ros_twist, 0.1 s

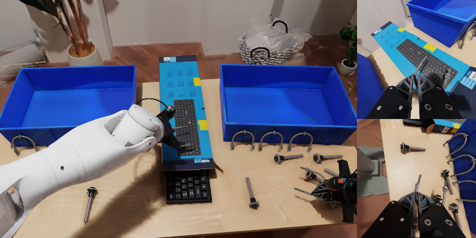R 404 -382 61, 29 38 -88, 96 -14 25, 5. L 601 23 89, 58 -28 -76, -64 -74 -21, 5. Camera 81 -5 796, 62 0 -78, 0 -100 0

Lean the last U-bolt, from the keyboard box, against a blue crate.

right_twist: {linear: {x: 0.058, y: -0.058, z: 0.018}, angular: {x: -0.40, y: -0.38, z: 0.43}}
right_gripper: {position: 0.000}
left_twist: {linear: {x: -0.061, y: 0.106, z: 0.015}, angular: {x: 0.39, y: -0.21, z: -0.56}}
left_gripper: {position: 0.000}
